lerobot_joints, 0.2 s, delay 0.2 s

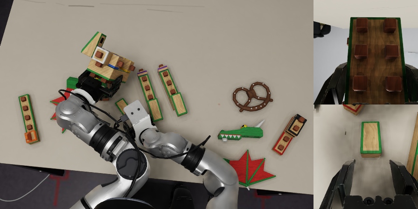R joints -63 -22 55 3 81 44 -37, 321 62 51, 55 45 -71, 62 -78 -1, 45. L joints -108 -23 104 -13 -67 -6 84, 403 123 192, 83 -37 -41, 38 92 -5, 63. Camera 99 -30 919, 30 3 -95, 9 -100 0
{"right_j1.pos": -63.3, "right_j2.pos": -21.6, "right_j3.pos": 54.6, "right_j4.pos": 2.5, "right_j5.pos": 81.1, "right_j6.pos": 43.8, "right_j7.pos": -36.6, "right_grip.pos": 55, "left_j1.pos": -108.3, "left_j2.pos": -22.9, "left_j3.pos": 104.3, "left_j4.pos": -12.6, "left_j5.pos": -66.8, "left_j6.pos": -6.2, "left_j7.pos": 84.3, "left_grip.pos": 78}

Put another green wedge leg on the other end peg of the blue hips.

{"right_j1.pos": -63.7, "right_j2.pos": -19.4, "right_j3.pos": 56.4, "right_j4.pos": 7.3, "right_j5.pos": 77.7, "right_j6.pos": 41.3, "right_j7.pos": -33.0, "right_grip.pos": 55, "left_j1.pos": -108.2, "left_j2.pos": -22.8, "left_j3.pos": 104.2, "left_j4.pos": -12.5, "left_j5.pos": -66.8, "left_j6.pos": -6.0, "left_j7.pos": 84.3, "left_grip.pos": 27}
